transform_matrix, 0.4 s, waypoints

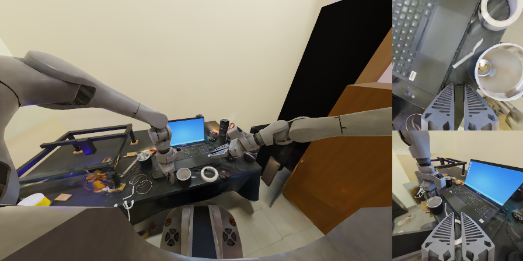R 251 -68 168, 28 74 -61, 94 -35 0, 18. L 190 182 17, 1 0 -100, -78 -63 -1, 28. Base. Camera -237 26 613, 86 0 -51, 0 -100 0
right matrix: 0.213 0.937 0.277 0.251 0.575 -0.350 0.740 -0.068 0.790 0.002 -0.613 0.168; gripper: 0.018
left matrix: 0.627 -0.779 0.012 0.190 -0.779 -0.627 -0.001 0.182 0.008 -0.009 -1.000 0.017; gripper: 0.028
base: 0.000 0.000 0.000

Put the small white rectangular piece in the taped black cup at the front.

right matrix: 0.218 0.935 0.280 0.252 0.570 -0.355 0.741 -0.068 0.792 -0.001 -0.611 0.169
left matrix: 0.629 -0.778 0.006 0.189 -0.778 -0.629 -0.004 0.184 0.007 -0.003 -1.000 0.016
base: 0.000 0.000 0.001
